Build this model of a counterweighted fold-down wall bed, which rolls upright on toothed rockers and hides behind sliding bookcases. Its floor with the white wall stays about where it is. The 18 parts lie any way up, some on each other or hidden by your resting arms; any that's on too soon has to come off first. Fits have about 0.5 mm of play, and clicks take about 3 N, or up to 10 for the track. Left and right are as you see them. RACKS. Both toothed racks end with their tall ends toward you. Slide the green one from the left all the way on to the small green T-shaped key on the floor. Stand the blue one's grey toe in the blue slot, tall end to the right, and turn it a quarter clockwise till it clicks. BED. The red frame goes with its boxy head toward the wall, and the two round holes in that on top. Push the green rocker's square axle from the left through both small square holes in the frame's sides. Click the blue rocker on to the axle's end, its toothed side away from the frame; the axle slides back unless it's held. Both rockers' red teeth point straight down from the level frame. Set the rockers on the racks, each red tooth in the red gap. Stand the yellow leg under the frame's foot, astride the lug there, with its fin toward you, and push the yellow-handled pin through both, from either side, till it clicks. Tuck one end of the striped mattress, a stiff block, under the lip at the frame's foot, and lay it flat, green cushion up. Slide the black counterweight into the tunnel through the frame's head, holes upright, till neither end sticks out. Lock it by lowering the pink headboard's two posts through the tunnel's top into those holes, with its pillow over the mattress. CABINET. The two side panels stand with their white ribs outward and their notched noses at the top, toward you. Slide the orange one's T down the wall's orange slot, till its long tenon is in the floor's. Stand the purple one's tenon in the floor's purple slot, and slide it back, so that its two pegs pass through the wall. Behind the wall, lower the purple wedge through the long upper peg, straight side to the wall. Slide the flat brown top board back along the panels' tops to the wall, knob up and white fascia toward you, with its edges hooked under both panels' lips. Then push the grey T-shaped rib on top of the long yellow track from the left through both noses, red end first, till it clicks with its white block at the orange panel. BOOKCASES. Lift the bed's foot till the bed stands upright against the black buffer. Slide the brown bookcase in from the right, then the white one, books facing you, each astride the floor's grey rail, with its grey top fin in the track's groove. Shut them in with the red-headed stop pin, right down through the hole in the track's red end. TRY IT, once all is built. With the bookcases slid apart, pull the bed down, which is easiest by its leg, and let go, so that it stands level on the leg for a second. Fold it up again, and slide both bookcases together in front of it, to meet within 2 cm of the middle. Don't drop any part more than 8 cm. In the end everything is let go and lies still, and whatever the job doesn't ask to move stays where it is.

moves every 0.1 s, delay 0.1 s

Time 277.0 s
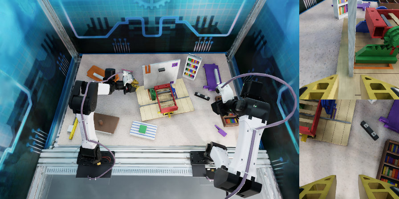C561 R572673340476582552591500541022 L476717399593531522523500403022

hold
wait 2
L505503502
L511504504500499500500
L517506505
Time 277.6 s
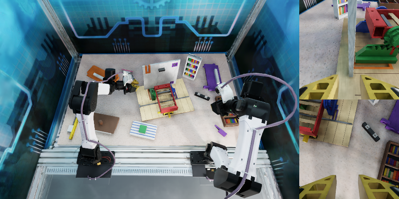C561 R572673340475581553591501542022 L476717398593531522523500403022

L521506507
L514503508500497501500
L511502512501496501500
L509501513501495501500
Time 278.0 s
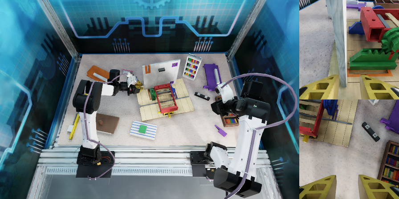C561 R572673340475581553591501542022 L482719397594530518520499402022

L510503513501495501500
L508503511500496502500
L507502510501496502500
L507502510501497501500
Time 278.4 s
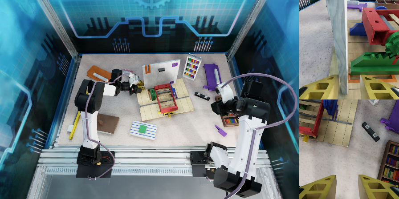C561 R572673340475581553591501542022 L485720398594529519520499402022

L508503508501497501500
L509504508500497501500
L506503508500497502500
L504501508501497502500
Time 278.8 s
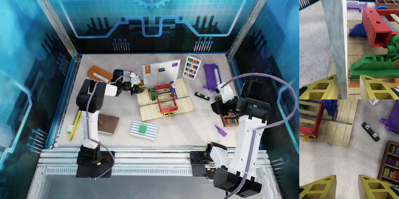C561 R572673340475581553591501542022 L487720399594529519520499402022

L502501508500496502500
L501502507500496502500
L501502507500496502500
L501502507500496502500
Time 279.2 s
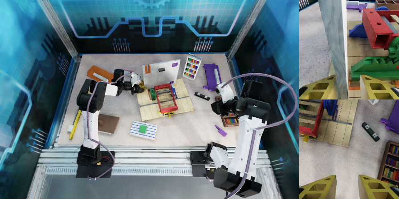C561 R572673340475581553591501542022 L488720399594529519520500402022

L500501506500497501500
L500500505
L500500504
L500500502
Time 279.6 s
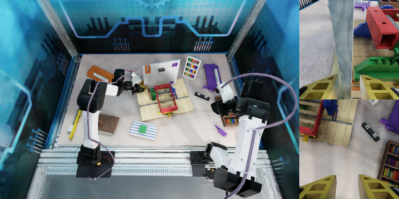C561 R572673340475581553591501542022 L488721400593531521522500402022

hold
hold
hold
hold
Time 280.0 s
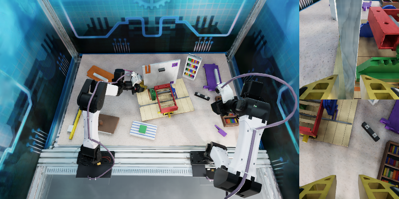C561 R572673340475581553591501542022 L488721401593531522523500403022

L500500499500500500478
L500500499500500500478
L500500499500500500492
L499500500500500500492
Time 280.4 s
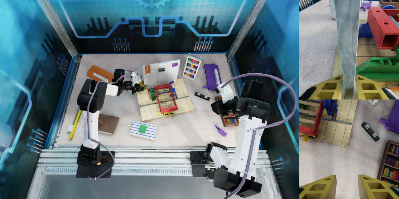C561 R572673340475581553591501542022 L488721401593530522523500403008

L499500500500500500492
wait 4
L496500499500502500492
L492501499500504500492
L488500501500505500492
L485500501500507500492
L481501502500507500492
L478501502500507499492
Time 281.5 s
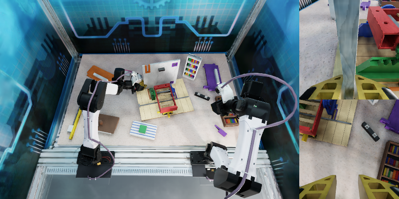C561 R572673340475581553591501542022 L488721402593531519520500402008

L474501501500507499492
L472500501500507499492
L471500501500507498492
L470500501500507498492
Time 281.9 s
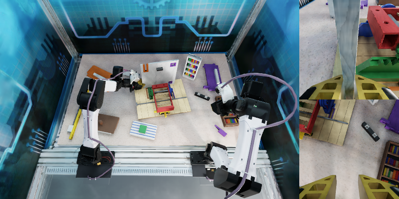C561 R572673340475581553591501542022 L485721403594532515516500401008

L470500501500507498492
L470500501500506498492
L474500499500505498492
L475500498500504498492
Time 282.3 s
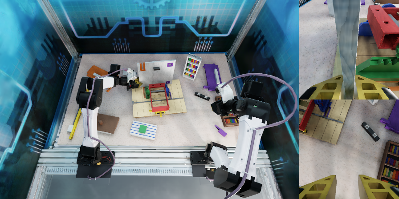C561 R572673340475581553591501542022 L481721405594532510511500401008

L476500498500504498492
L476500499500504497492
L479500498500504497492
L478500498500503497492
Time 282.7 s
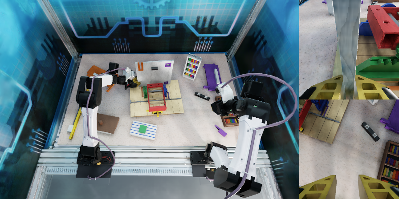C561 R572673340475581553591501542022 L478721406594533508508500400008

L478500499500502497492
L477500500499502497492
L479500500499502497492
L480500499499501497492
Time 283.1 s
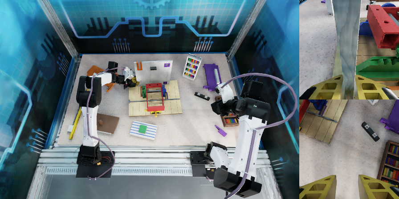C561 R572673340475581553591501542022 L476721407594533506506500400008

L482500498499500497492
L482500497499500497492
L483500498500500497492
L483500498500500497492
L483500498500500497492
L483500498500500497492
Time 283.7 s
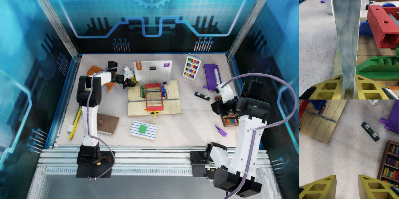C561 R572673340475581553591501542022 L476721407594533505505500400008

L485500498500500497492
L487500498500500497492
L488500498
L490500499
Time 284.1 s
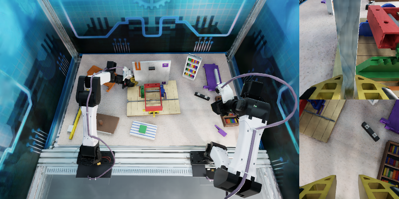C561 R572673340475581553591501542022 L474721407594532505505500400008

L492500499
L494500499
L496500499
L496500499
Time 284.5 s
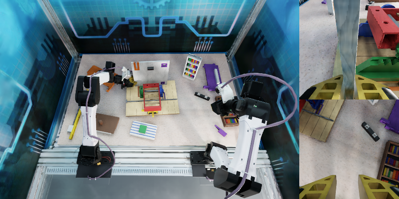C561 R572673340475581553591501542022 L473721407595532505505500400008

L496500499
L496500499
L496500499
L496500499
L496500499
L496500499
L497500499
L497500499
L498500499500500499522
L499501499500500500522
L500501499499500500517
L508501495497501500500
L513501493496502500500
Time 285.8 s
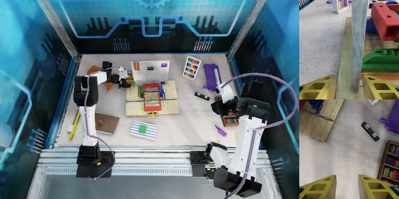C561 R572673340475581553591501542022 L468721409595531509508504400029

L514501492495502500500
L514501492495502500500
L514501493495502500500
L511501494496502500500
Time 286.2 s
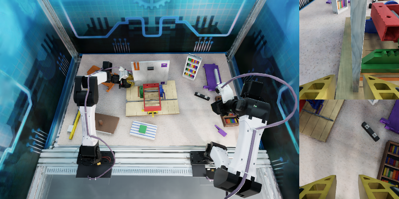C561 R572673340475581553591501542022 L469721408595531508507503400029

L506501496497501500500
hold
hold
hold
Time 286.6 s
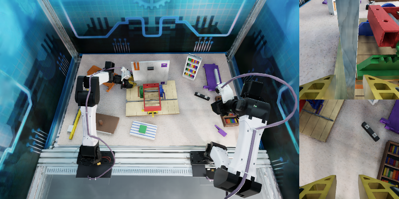C561 R572673340475581553591501542022 L472721407595531506505502400029

hold
hold
hold
L493498499
